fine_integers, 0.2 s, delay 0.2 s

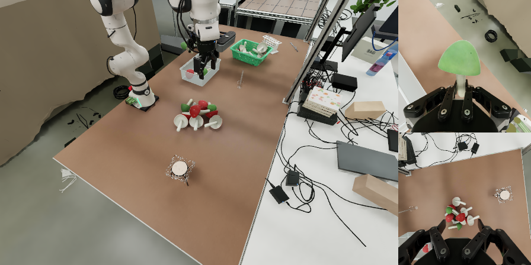R 566 -574 456, 5 2 -100, -15 -99 -3, 88. L -21 189 98, -37 -19 -91, -74 65 16, 24. Camera 851 -1144 874, -31 51 -80, 87 48 -2
56643,-57420,45639,-31102,2328,-787,8780,-2121,18924,9796,11638,-24471,239,2358

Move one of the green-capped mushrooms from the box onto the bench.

56642,-57424,45638,-31102,2328,-787,8780,-1999,18074,4450,11496,-24634,344,430
